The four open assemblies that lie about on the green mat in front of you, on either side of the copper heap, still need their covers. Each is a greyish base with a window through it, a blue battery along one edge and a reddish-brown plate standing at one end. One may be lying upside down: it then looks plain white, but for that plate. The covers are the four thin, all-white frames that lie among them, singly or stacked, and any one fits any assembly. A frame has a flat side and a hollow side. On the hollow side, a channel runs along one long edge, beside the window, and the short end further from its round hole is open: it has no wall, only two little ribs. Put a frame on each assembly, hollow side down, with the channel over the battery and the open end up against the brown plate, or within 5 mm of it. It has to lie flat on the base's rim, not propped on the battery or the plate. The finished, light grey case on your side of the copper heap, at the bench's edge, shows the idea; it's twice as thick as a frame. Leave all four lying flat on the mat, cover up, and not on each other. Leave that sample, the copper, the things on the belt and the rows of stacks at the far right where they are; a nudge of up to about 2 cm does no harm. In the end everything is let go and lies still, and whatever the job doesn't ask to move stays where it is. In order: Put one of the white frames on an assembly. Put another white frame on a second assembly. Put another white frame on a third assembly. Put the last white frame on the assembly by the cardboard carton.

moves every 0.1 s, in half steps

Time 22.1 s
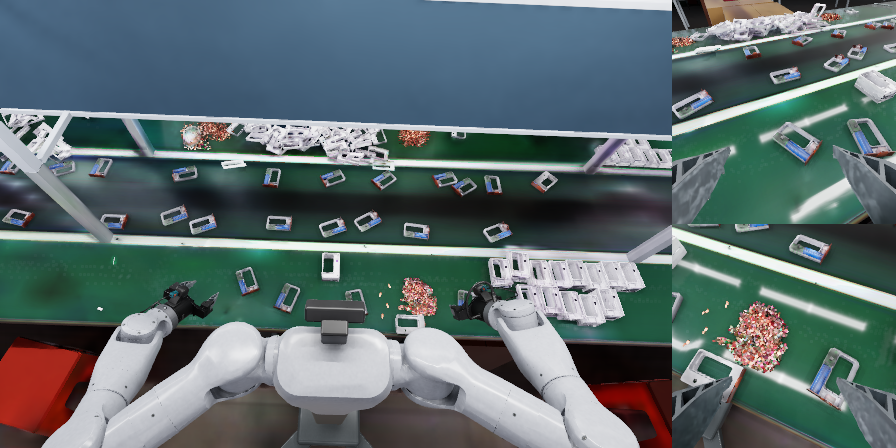C558 R603770350481584551594500535082e610674252 L405767357534558574590501457082e396685247

R497500503e503502503
R492504512503494500500e508506510
R483508525504486501500e517514520
R473512535506478503500e524524533
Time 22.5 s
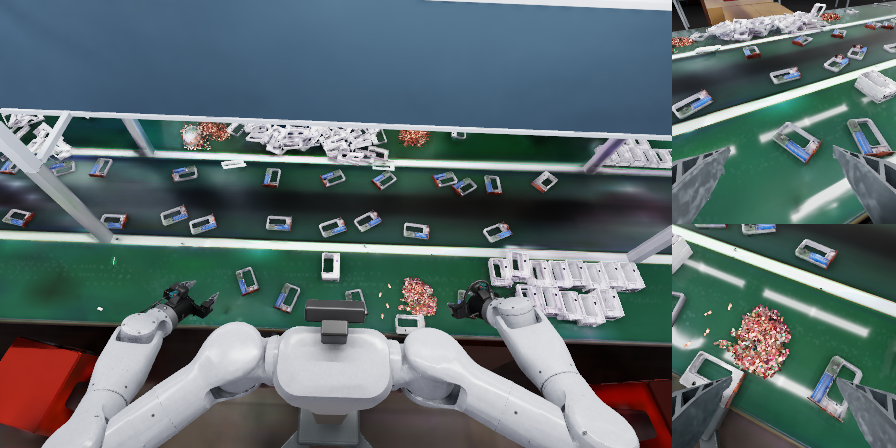C558 R601771353477583551591499541082e612676255 L405767357534558574590501457082e396685247

R463516547509472502500e529530545
R452520556510466501500e532536556
R438522562510460501500e534542569
R425524567511454502500e532546581
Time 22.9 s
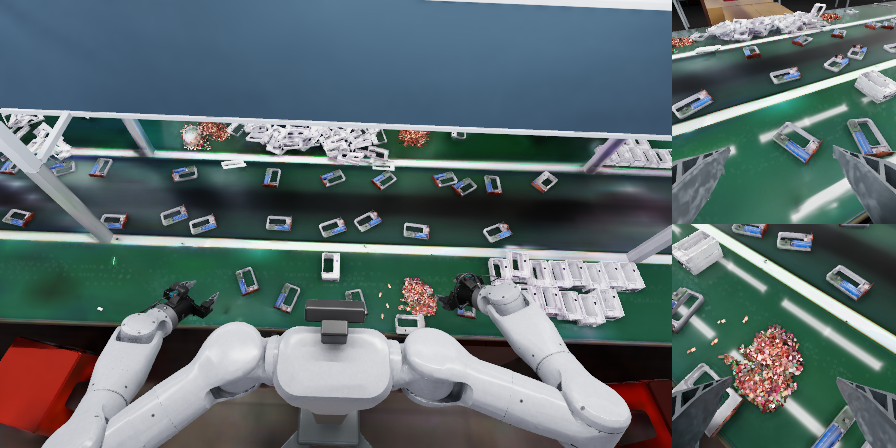C558 R593774362467580550580496560082e617682264 L405767357534558574590501457082e396685247

R414526568513450501500e529550593
R403528566513444501500e522552604
R391530563513438501500e513554614
R384532559514436496500e503554622
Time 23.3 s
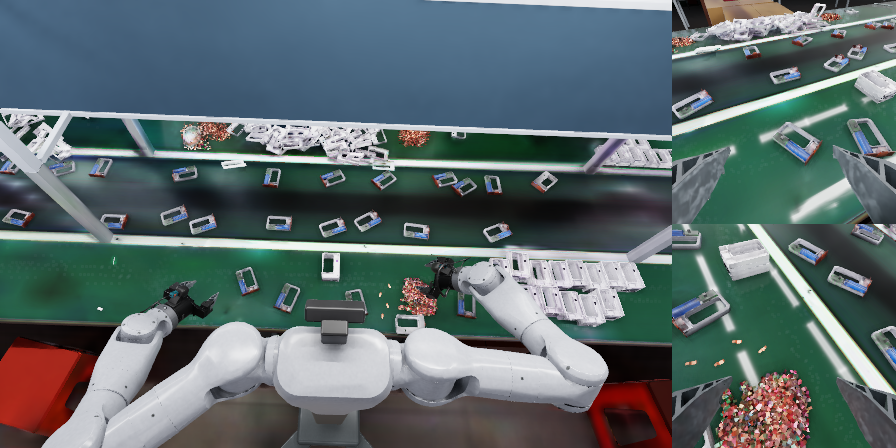C558 R572780377447576538546487588082e622693286 L405767357534558574590501457082e396685247

R377532553514432494500e489552628
R372532543512428492500e477548633
R372530540514426491500e463542636
R373530533514426488500e448536634
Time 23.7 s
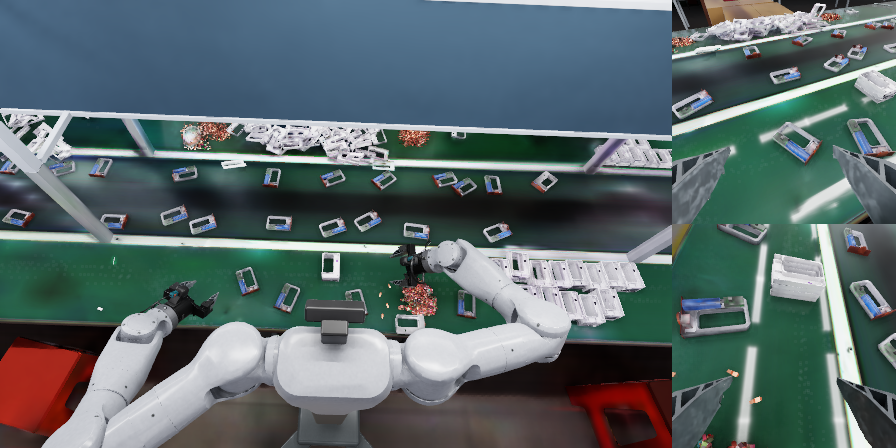C558 R549787384439577516496477597082e617702311 L405767357534558574590501457082e396685247

R378532527515426484500e434532629
R384528524515424481500e424526623
R392526521515426478500e412518615
R399522522517428475500e405512605
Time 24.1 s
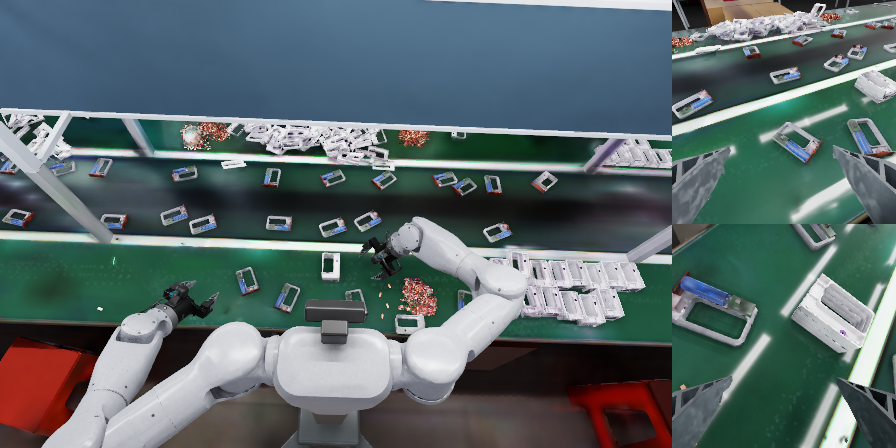C558 R529794388449586494444473578082e602706334 L405767357534558574590501457082e396685247

R408518521519432474500e400506593
R415512525519436474500e395500580
R423506528519440474500e394496569
R429500530520444472500e395494556
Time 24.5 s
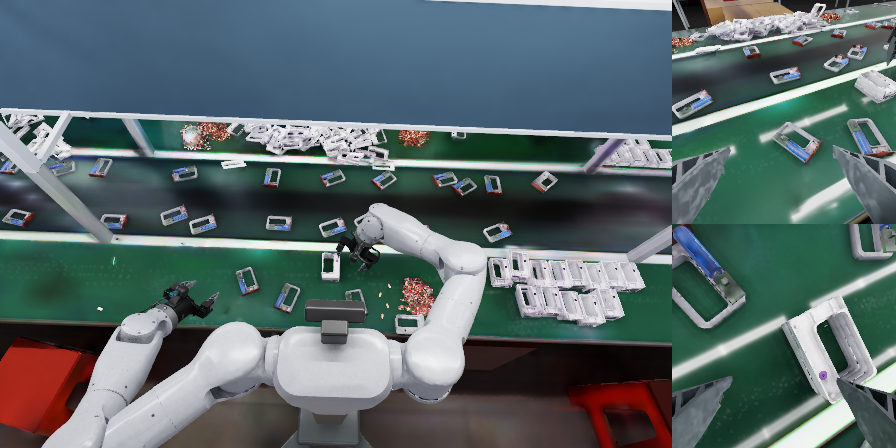C558 R516796393469594488415478547082e585707348 L405767357534558574590501457082e396685247

R435494530520450472500e400492544
R440490527517456475500e410492534
R447488525516462477500e418492525
R454486523515468481500e430492518
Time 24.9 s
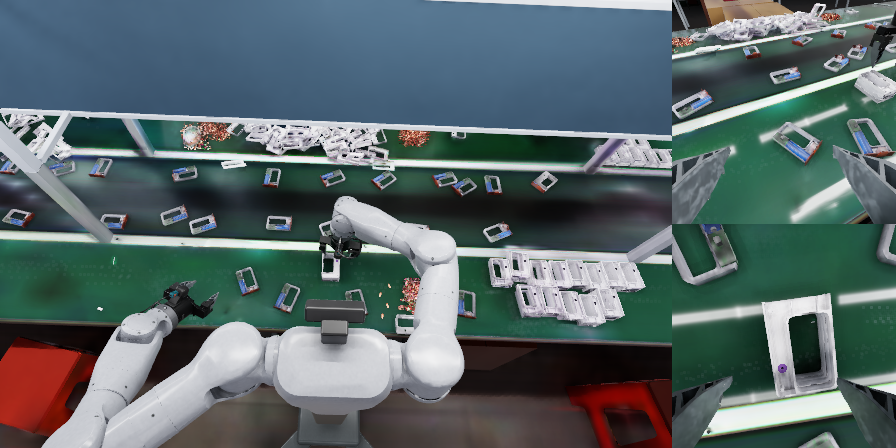C558 R504795399492600495401493512082e566705356 L405767357534558574590501457082e396685247

R463486520513474485500e444492511
R475490515509482490500e461494508
R485494508504490493500e475496504
R494496503e487498502
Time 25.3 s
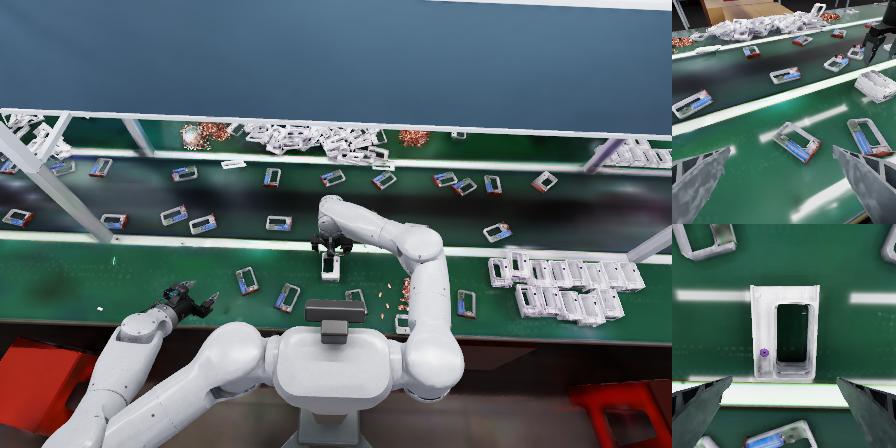C558 R500793402499600500400499501082e558704357 L405767357534558574590501457082e396685247

hold
hold
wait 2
R500524500e496512499
R501566496e487534494
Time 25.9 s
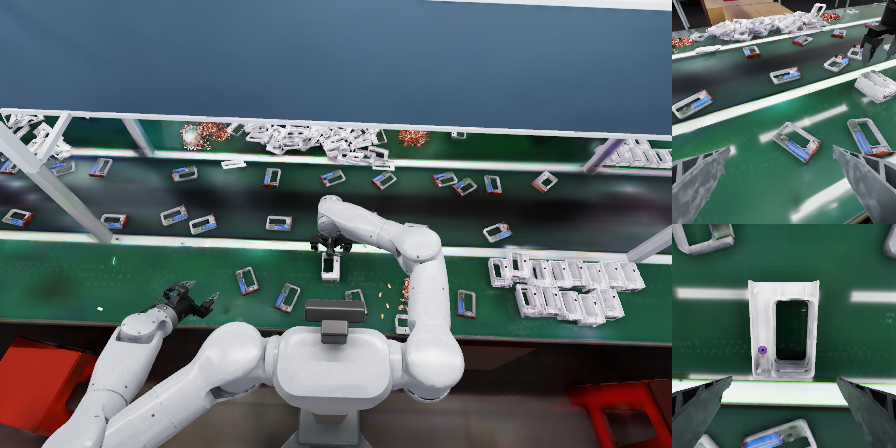C558 R500796402499600501400499501082e557705357 L405767357534558574590501457082e396685247

R502580489e485540492
R502550486e491524495
R500514494
hold
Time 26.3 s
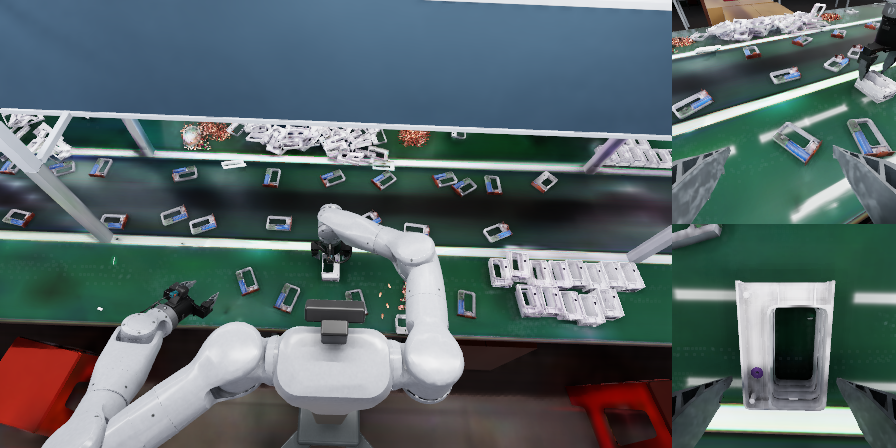C558 R500803401500600500400500501082e555710356 L405767357534558574590501457082e396685247

hold
hold
R500502500500498500470
R499502499500498500470
R500502500500500500483
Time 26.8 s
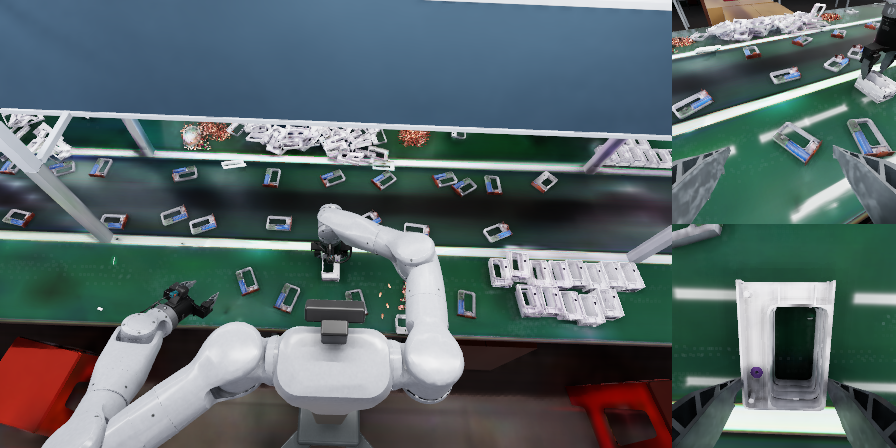C558 R500804401500600500400500500063e556709356 L405767357534558574590501457082e396685247

R500500500500500500490
R500500500500500500490
R500500500500500500490
R499470501e510482504
R499414501e522446509
R499396504e527432509
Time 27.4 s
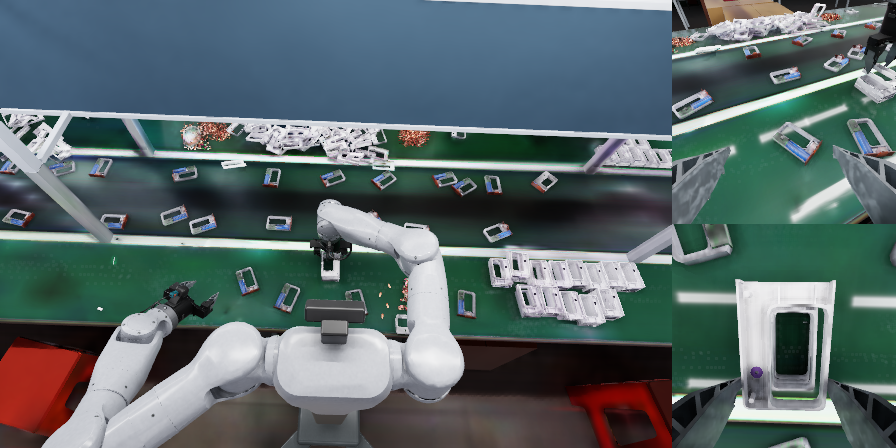C558 R500794400500600498400500501063e557705357 L405767357534558574590501457082e396685247

R502436510e517458505
R503480506
R503498500
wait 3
R492502490496502504490e503504500
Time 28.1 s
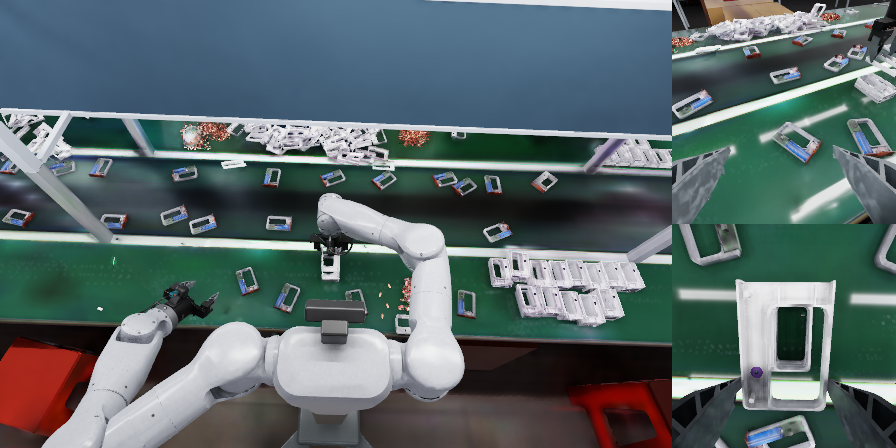C558 R500789400499600499400499501063e559701357 L405767357534558574590501457082e396685247

R468510460482506516490e506522497
R434518421463510531490e505546491
R407516391448514545490e505570486
R392500381436520555490e507584477
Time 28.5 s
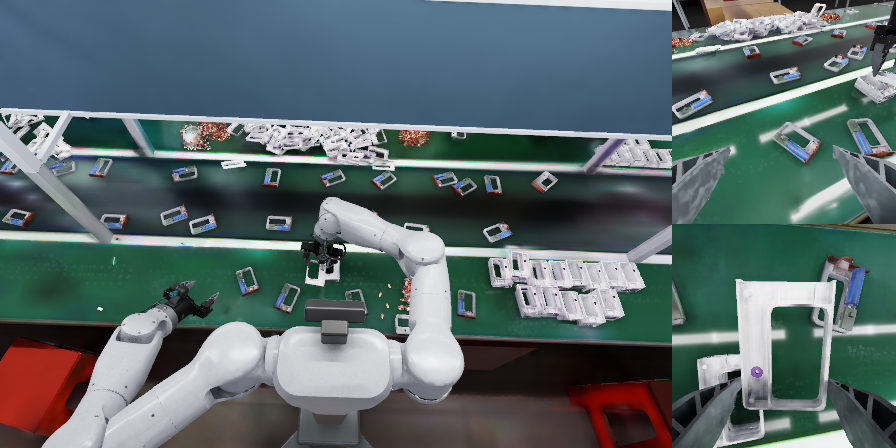C558 R484790383473592472404476512063e560710355 L405767357534558574590501457082e396685247

R388476385431526564490e510594468
R396452406430530569490e512598460
R413430435428534573490e512596451
R442424469432536568490e510590447
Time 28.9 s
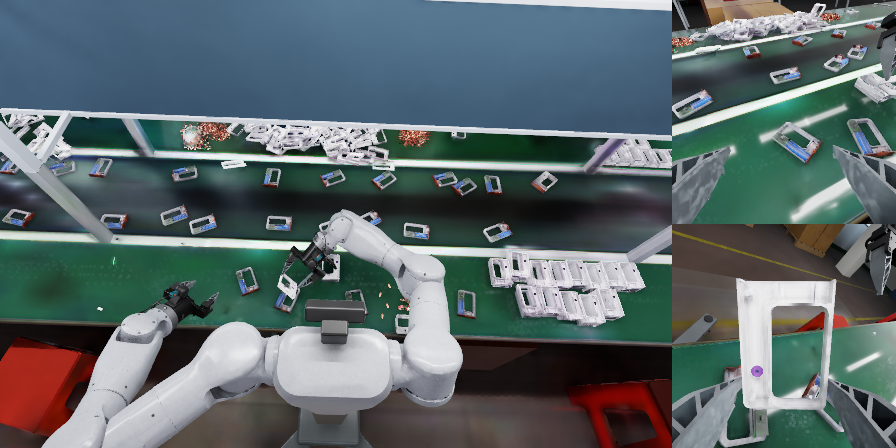C558 R464777367428545447431448550063e562728348 L405767357534558574590501457082e396685247

R470432500442536561490e510580444
R492444517453534552490e509564449
R505462524465528538490e509548457
R509482517480518522490e506530473
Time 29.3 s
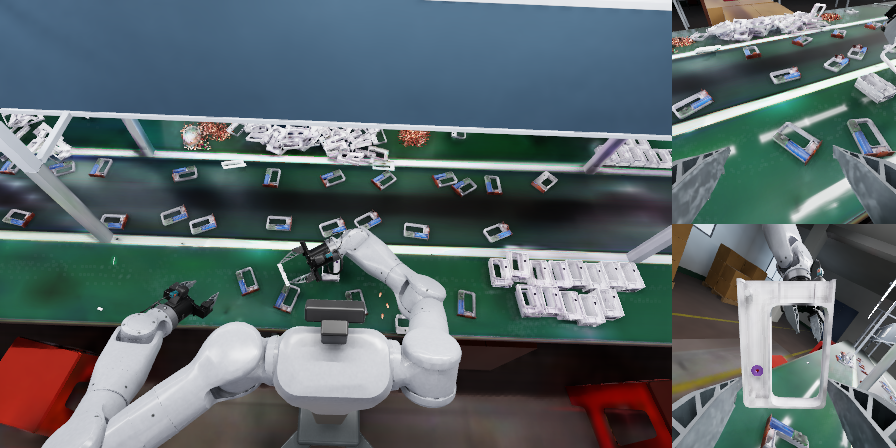C558 R462766370410503457461449577063e564739339 L405767357534558574590501457082e396685247

R505494507492508509490e504512487
hold
hold
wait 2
L503500503503502500500e500504500
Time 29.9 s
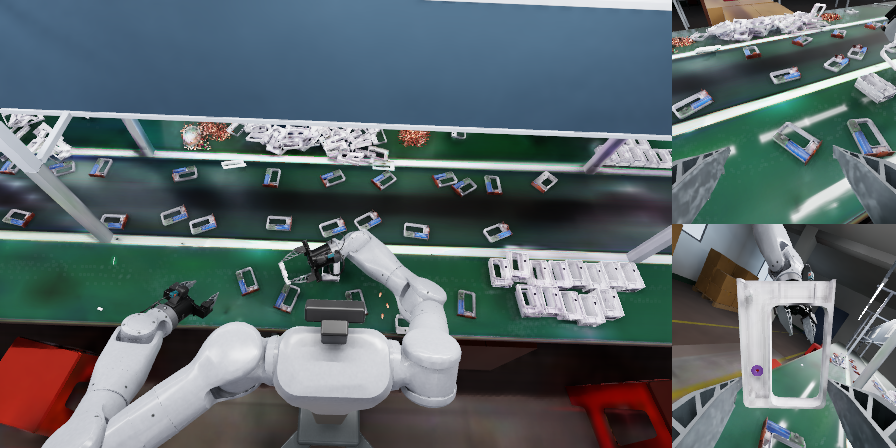C558 R462765370409500459464450579063e564741338 L405767357534557574590501457082e396686247

L515498511508506497500e497518500
L531496520517510494500e496536502
L547494529525516493500e493552505
L561492534531522493500e492566512
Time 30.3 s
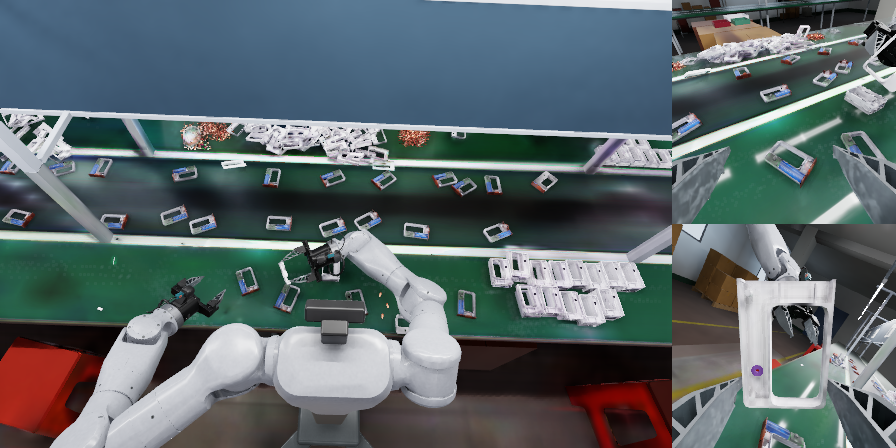C558 R462765370409500459464450579063e564741338 L412766361543546578586505449082e395693248

L577488537536528490500e491576519
L591484537539534490500e490580529
L601482532541538494500e490580537
L605480525542540495500e492576544
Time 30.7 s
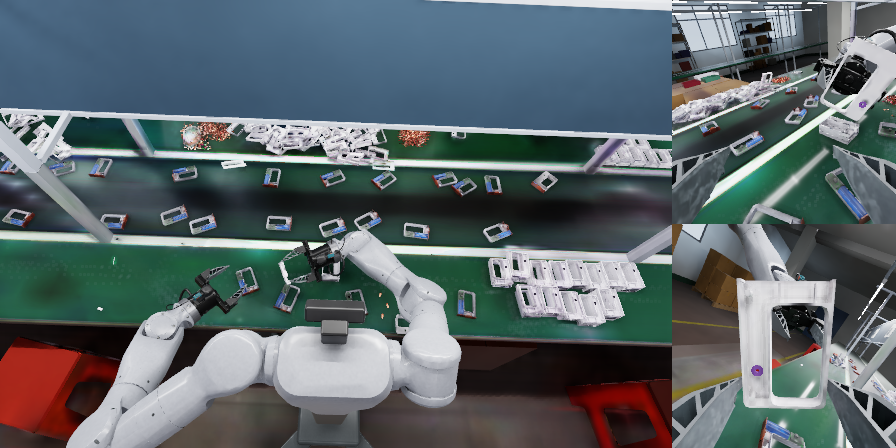C558 R462765370409500459464450579063e564741338 L431763367564521573571518432082e394708253

L605480515542542498500e491570551
L601484505540544501500e493560556
L592486497536542503500e493550556
L579490493533538503500e493540553
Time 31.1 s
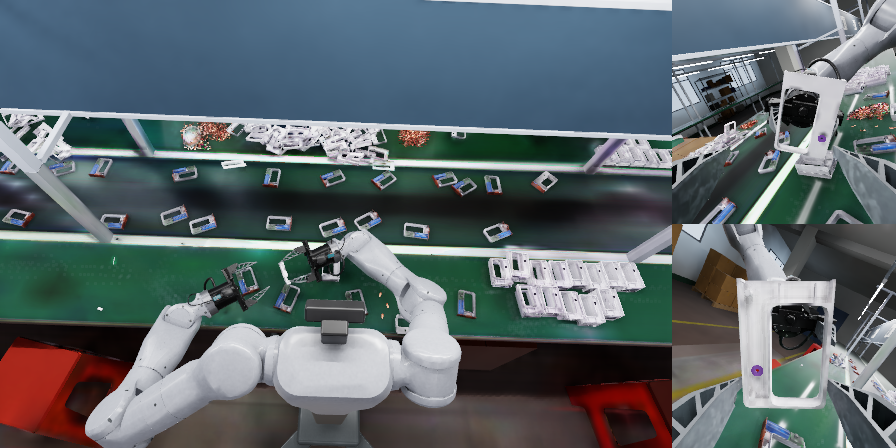C558 R462765370409500459464450579063e564741338 L451760366584504554549539422082e392719263

L563494490529532504500e495530547
L543500491520524505500e497520536
L524500495511514502500e497512521
L508500500504506501500e499504510
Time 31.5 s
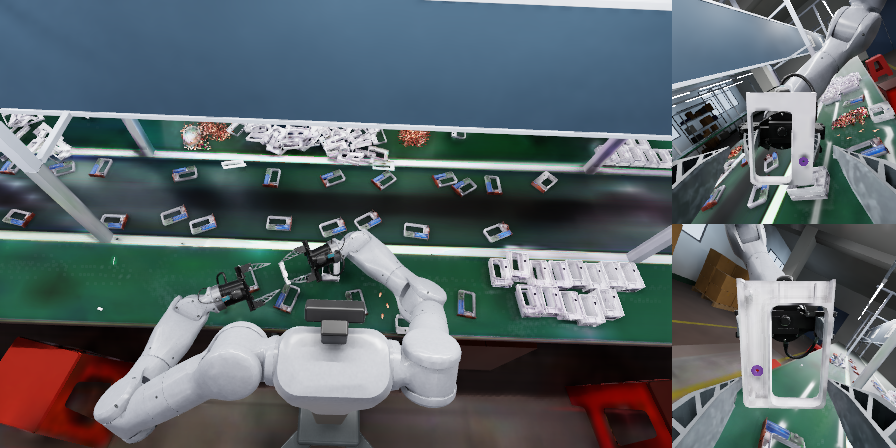C558 R462765370409500459464450579063e564741338 L458760364591500542537549421082e392723269

hold
hold
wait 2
L516500506e499504507
L542496519e499512518
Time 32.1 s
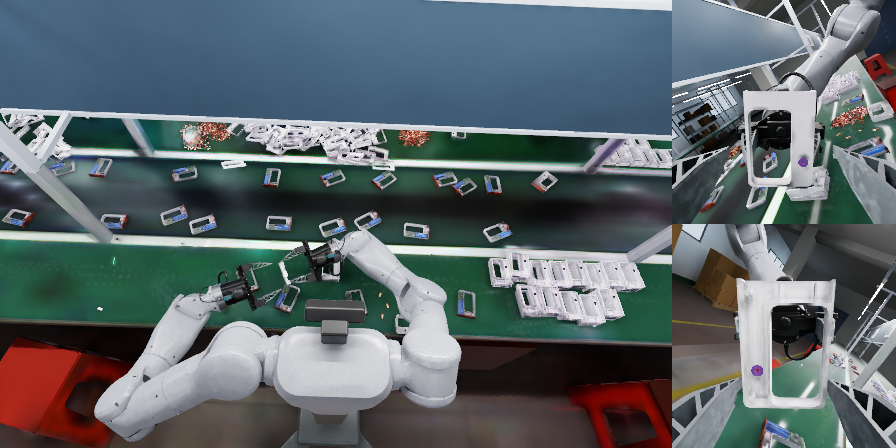C558 R462765370409500459464450579063e564741338 L460761366591501541536549421082e392723270

L549492523e501514523
L529492513e501508514
L509496502
hold
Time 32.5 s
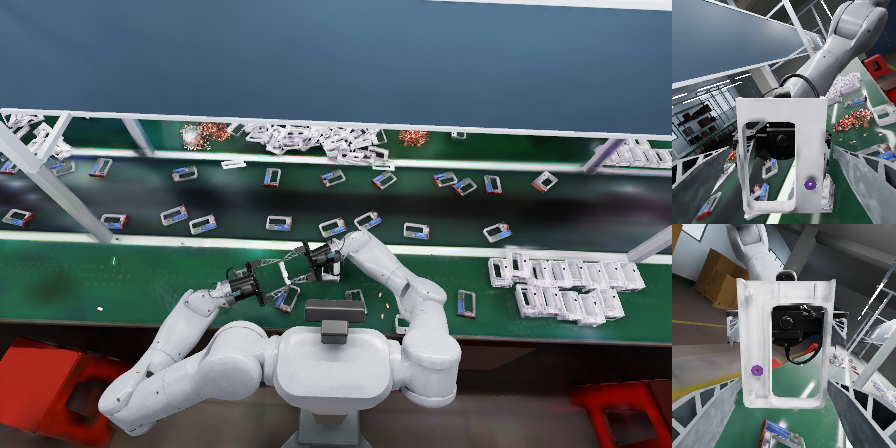C558 R462765370409500459464450579063e564741338 L465760368591500541535550421082e392725273

hold
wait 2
L499500501500500500470
L499500501500500500470
L500500500500500500482
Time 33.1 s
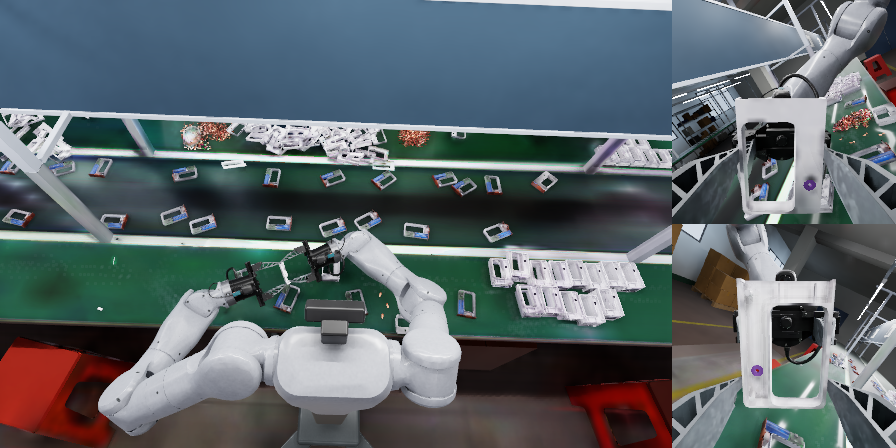C558 R462765370409500459464450579063e564741338 L465760368591500541535550421063e392725272

L500500500500500500490e506508497
L500500500500500500490e506508497
L500500500500500500490
hold
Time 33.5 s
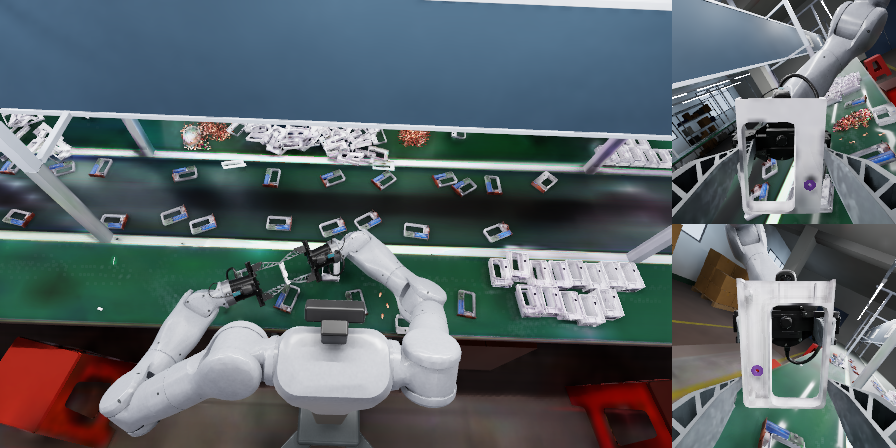C558 R462765370409500459465450579063e564741338 L465760368591500541535550421063e392726272

R500500500500500500521
R500500500500500500521
R500500500500500500514
hold
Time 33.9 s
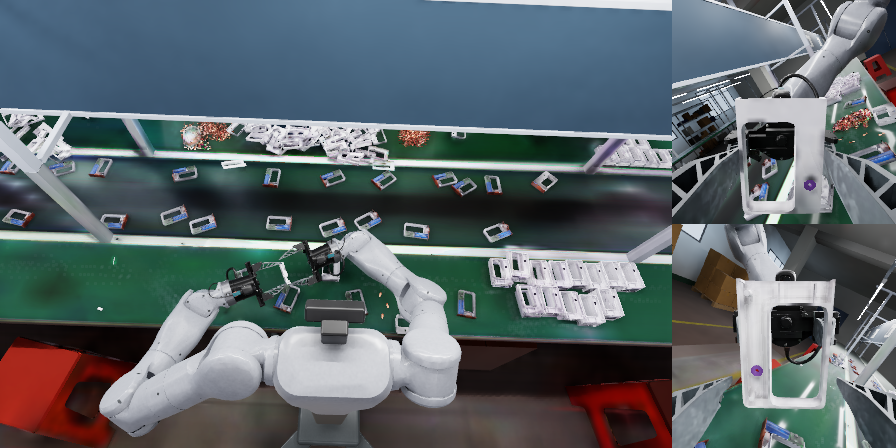C558 R462765370409500459465450579082e564741338 L465760368591500541535550421063e392726272

hold
hold
R517502508e506496503
R548500522e517486508
R557504530e523482510
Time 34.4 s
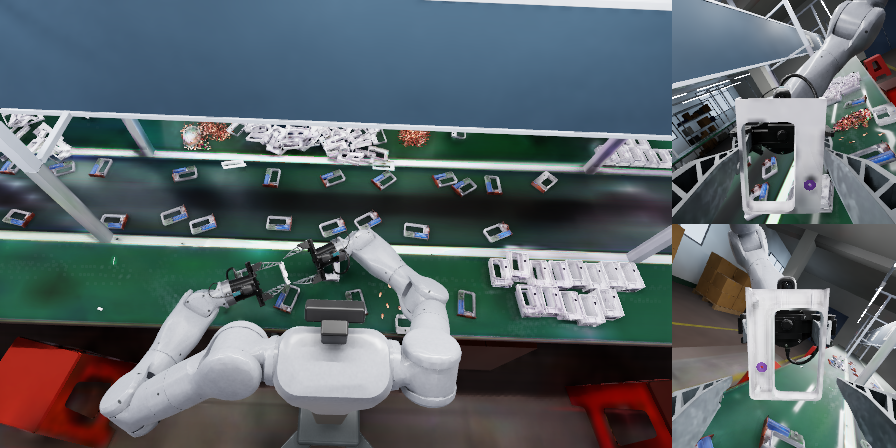C558 R468765372409499458465450579082e566740338 L465760368591500541535550421063e392726272

R534504520e513488506
R510504507
hold
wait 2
L494508497499502504490e497494500
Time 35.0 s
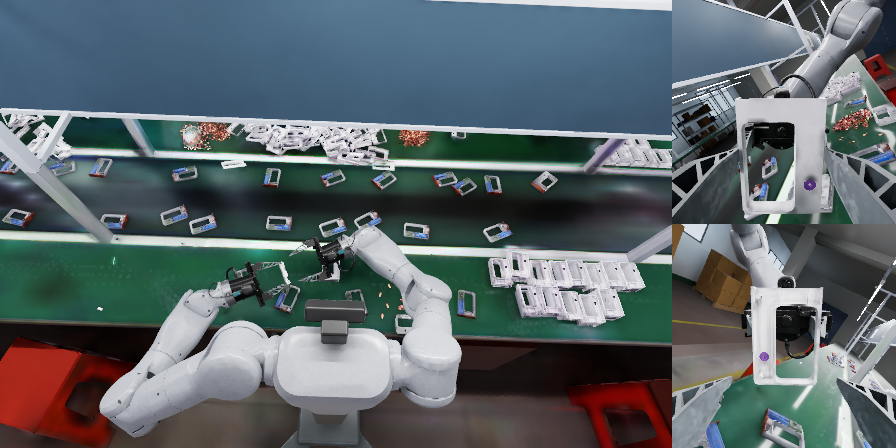C558 R470765374409500459465450579082e567738339 L465760368591501541535550421063e392725272

L475534488497506521490e487476502
L447566478494510546490e475450507
L416592467490518564490e464426516
L390602460487526577490e459410533
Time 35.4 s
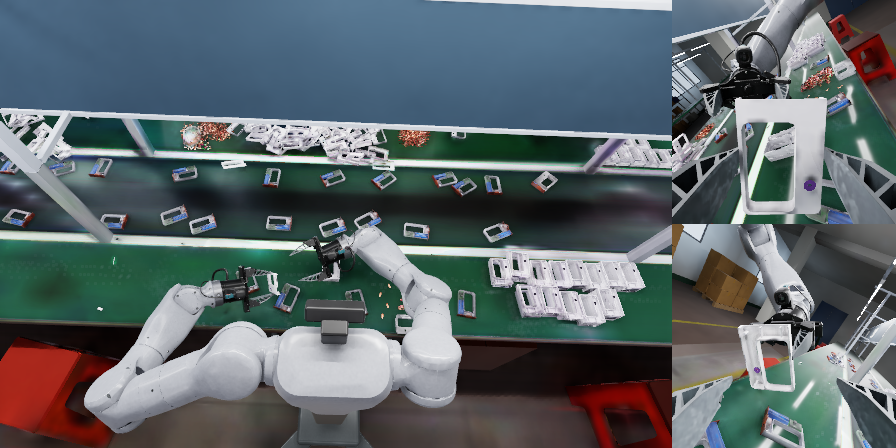C558 R470765374409500459465450579082e567738339 L453774363589535531508554416063e387715275

L371600464486534587490e463400553
L363586475489542593490e470402575
L365568497492548592490e481412596
L386550521493552585490e493430612
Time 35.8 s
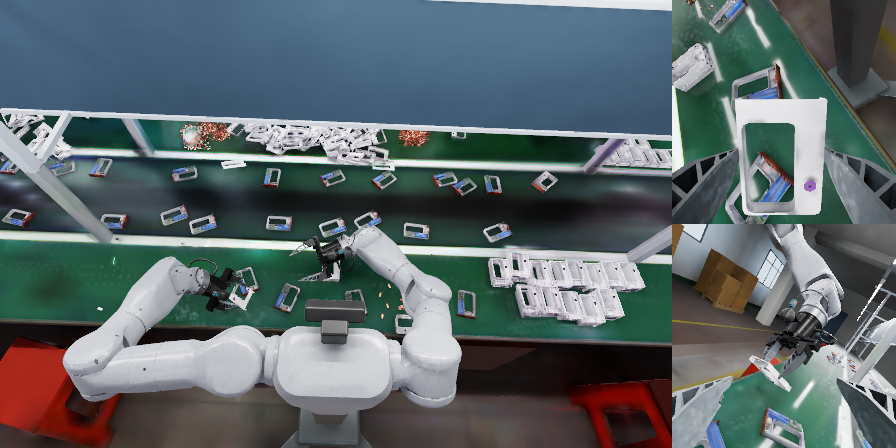C558 R470765374409500459465450579082e567738339 L424791360552585505452534419063e382698290

L419536548497554575490e507452623
L462530566502554564490e520478624
L501528576507552549490e528498615
L533528573507546536490e533516600
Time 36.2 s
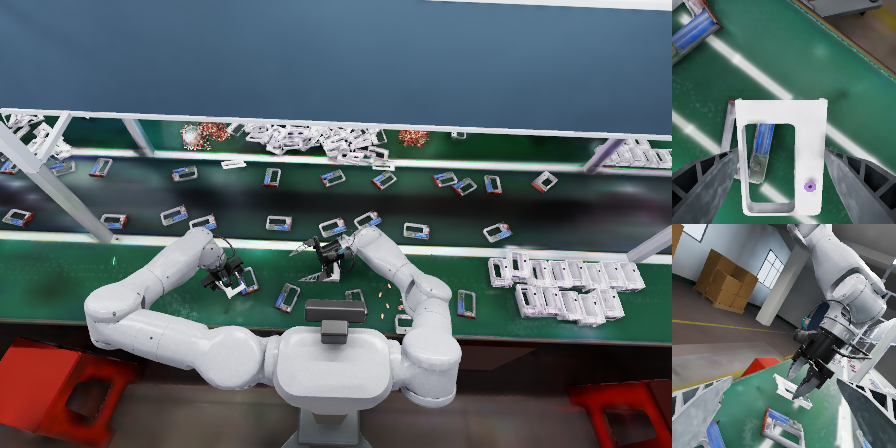C558 R470765374409500459465450579082e567738339 L416797374511599497417507444063e385693312

L548526560507536525490e534526582
L552522544505526515490e528526558
L537516525503516508490e519518536
L520510508500508503490e508508515
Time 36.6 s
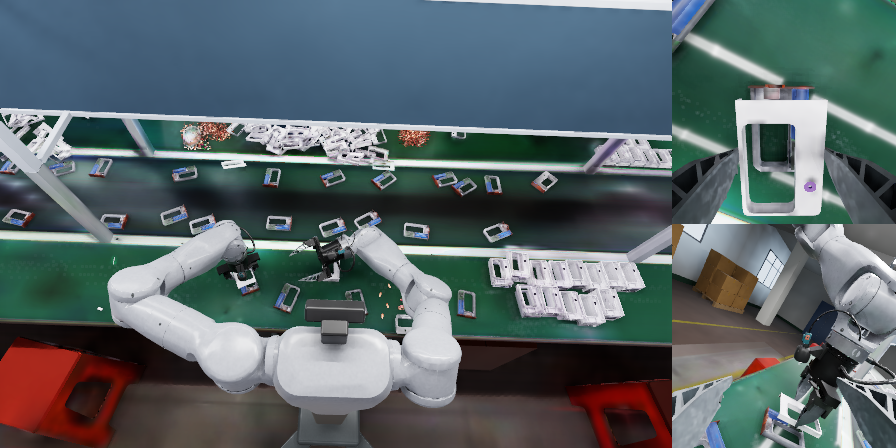C558 R470765374409500459465450579082e567738339 L423800383500600500409500458063e390697323

L506504500
hold
L503502497
L503502497
L503502497
L503502497
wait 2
L501516499e503504503
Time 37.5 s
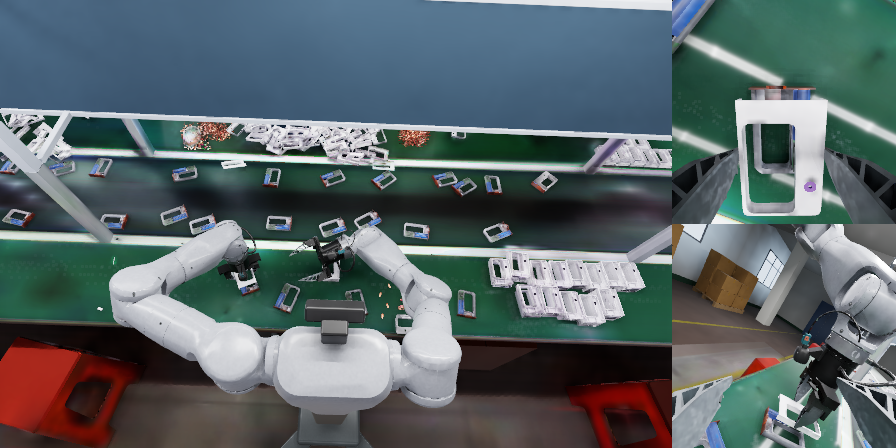C558 R470765374409500459465450579082e567738339 L423801382499600500409499459063e391697324

L503542497e508514512
L501550496e509516514
L498530493e505510507
L497510497
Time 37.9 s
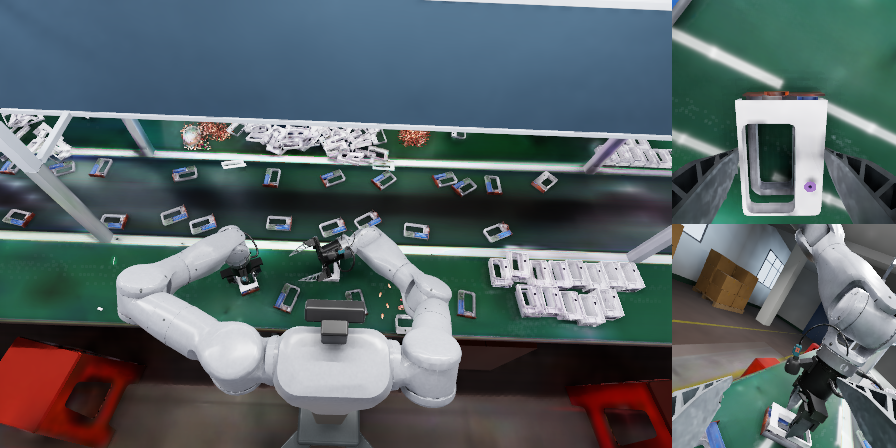C558 R470765374409500459465450579082e567738339 L424807382500600499409499459063e392699326

hold
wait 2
L499502501
L499504501
hold
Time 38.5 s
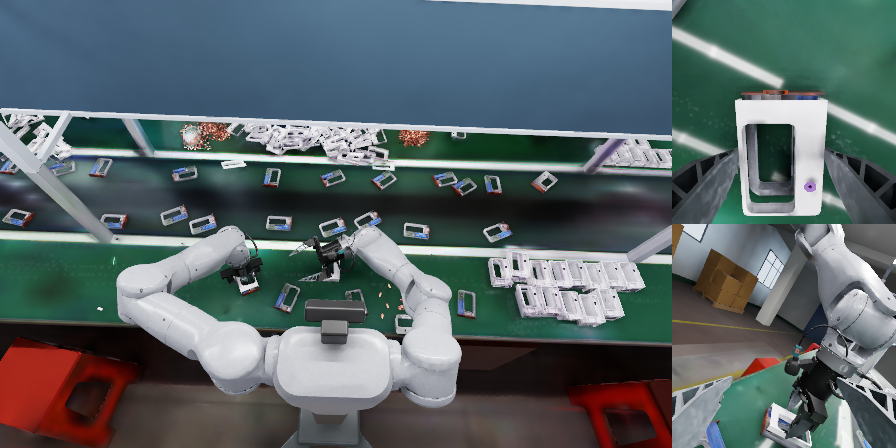C558 R470765374409500459465450579082e567738339 L424808382500600499409499459063e392700326

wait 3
L500502500
L499504499
L500508497
L501510499
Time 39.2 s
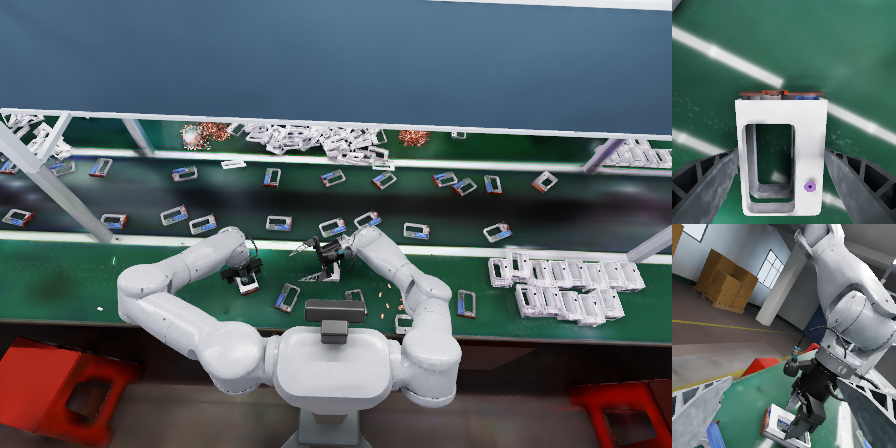C558 R470765374409500459465450579082e567738339 L424809382499600500409499459063e392700326

L501508499
L500504500
hold
hold
hold
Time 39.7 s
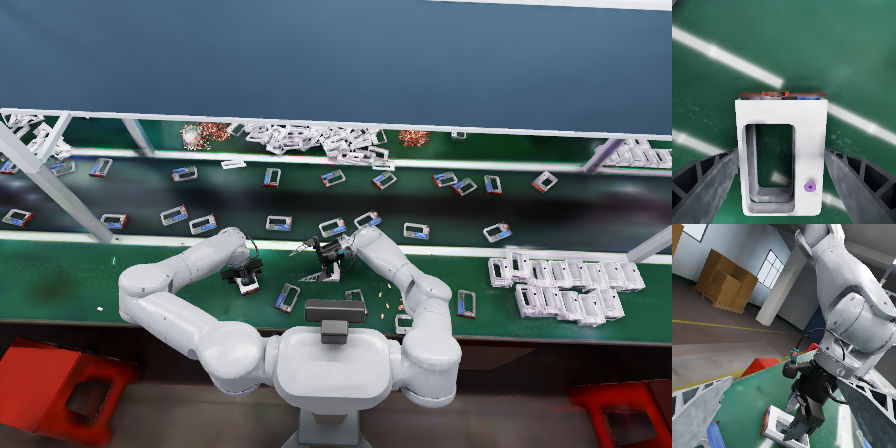C558 R470765374409500459465450579082e567738339 L424809382499600500409499459063e392700326

L500500500500500500520
L500500500500500500520
L500500500500500500514
hold
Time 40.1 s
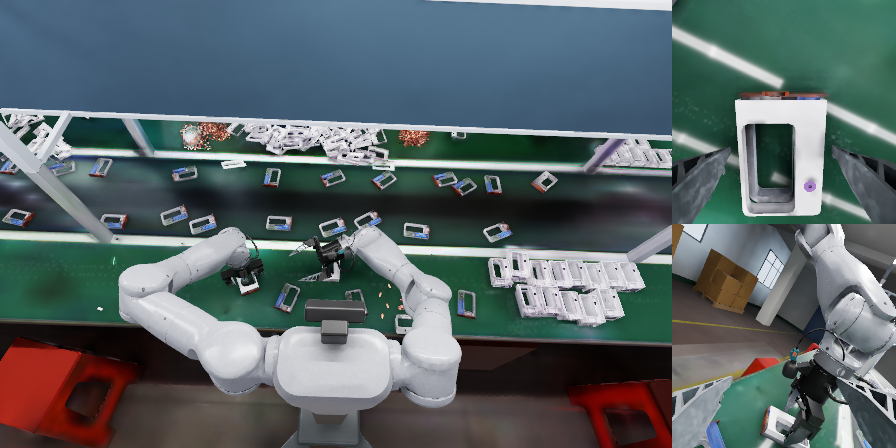C558 R470765374409500459465450579082e567738339 L424809382499600500409499459082e392700326

hold
hold
L499470501e491490489
L499414501e480470471
L500396506e477466466
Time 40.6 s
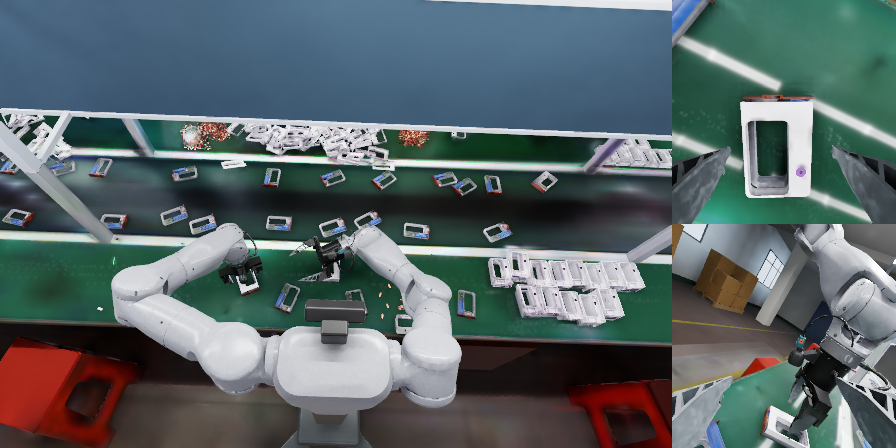C558 R470765374409500459465450579082e567738339 L423800381499600498409498459082e391698324

L502436510e488480478
L502480504
L500496500
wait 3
R497504497503498497500e499498501
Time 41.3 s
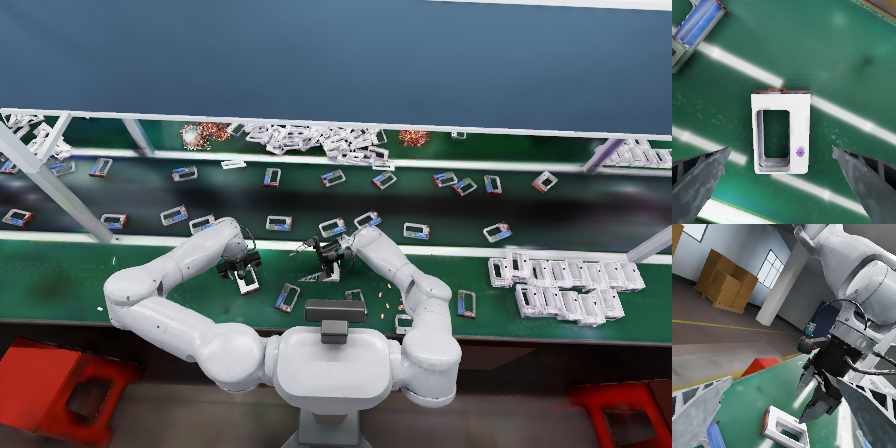C558 R470765374409501459464450579082e567738339 L424795382499600499409499459082e389696322

R494516489508492488500e498492509
R492532479516484477500e494482516
R496546475525478466500e493474523
R502558477532474459500e490466529
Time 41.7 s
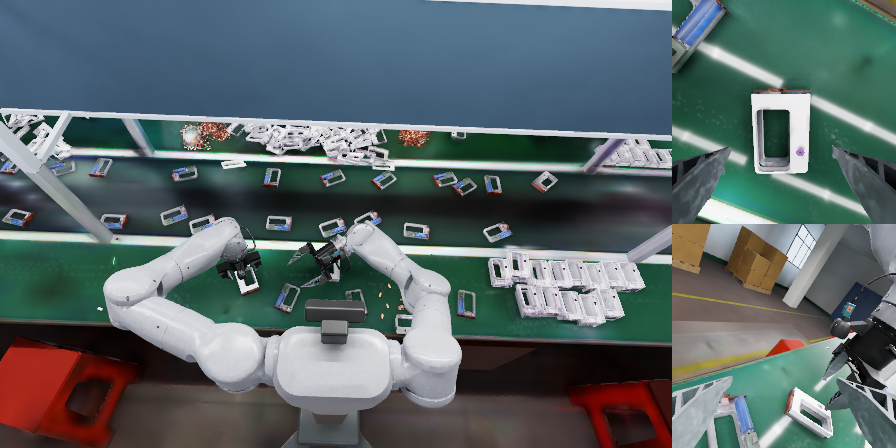C558 R470775370417525450445450567082e566734343 L424795382499600500409499459082e389696322

R515566487540470453500e486458533
R531572504546470447500e485452535
R545570528551470444500e485448535
R559562548557470443500e483444533
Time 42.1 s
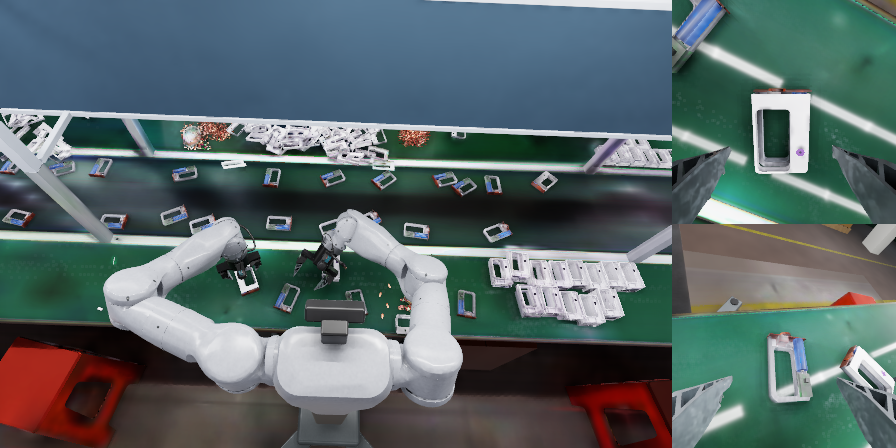C558 R479791372447570452415461536082e563725349 L424795382499600500409499459082e389696322

R567546569560472446500e486444530
R572528584559476450500e487444526
R570510593554478455500e487446523
R560496592550480459500e485452519
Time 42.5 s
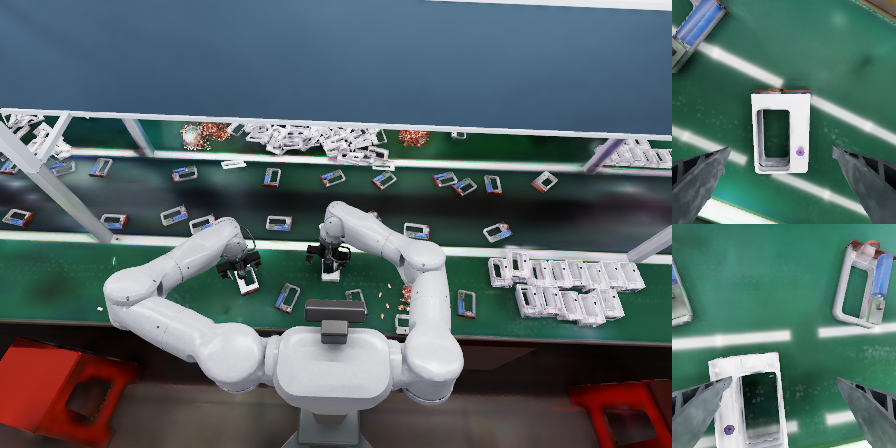C558 R492798387480595477402482512082e561716354 L424795382499600500409499459082e389696322

R546486583544484467500e488460513
R533482562531488477500e493470510
R520486537519492488500e497480506
R506494514507496495500e500490503
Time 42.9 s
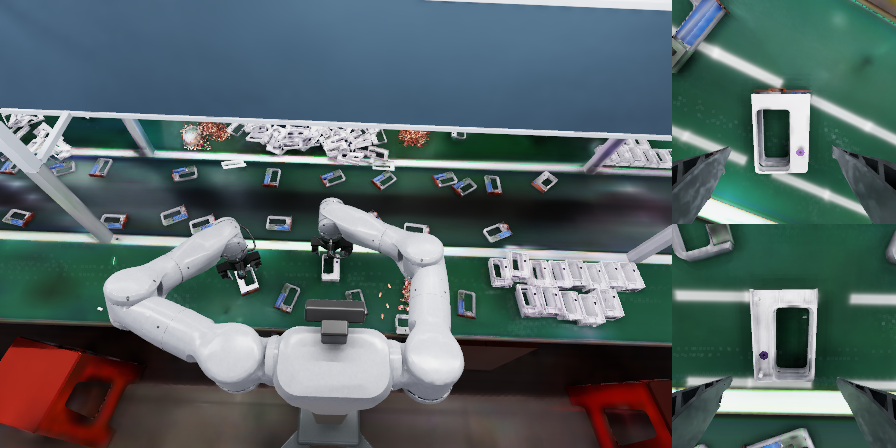C558 R500795401499600500400499501082e559710356 L424795382499600500409499459082e389696322

hold
hold
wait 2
R500522500e494510497
R500566500e481532494
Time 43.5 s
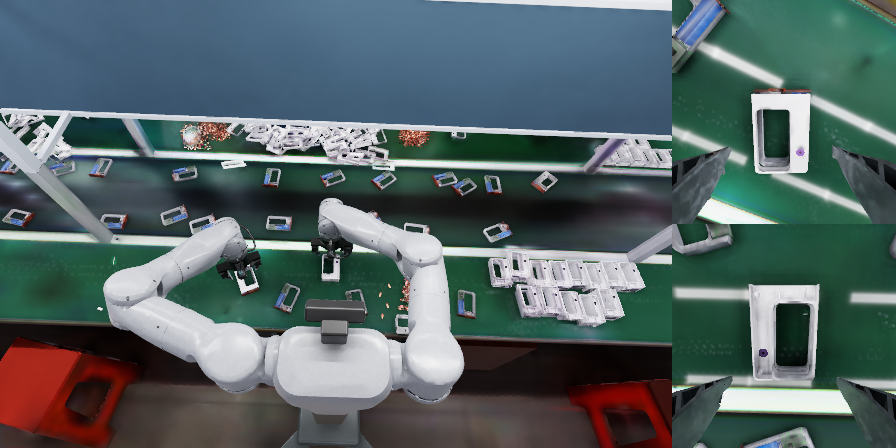C558 R500798402499600501400499500082e558710356 L424795382499600500409499459082e389696322

R503582494500498497500e476540491
R501550490e484524494
R495516493
hold
